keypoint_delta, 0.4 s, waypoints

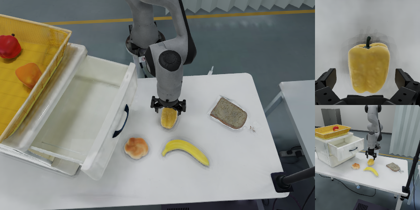R 20 788 419, -1 100 -1, 99 1 -15, 85. Camera 862, -3 87 50, 100 3 0

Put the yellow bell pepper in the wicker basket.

R503548493502500506501499499
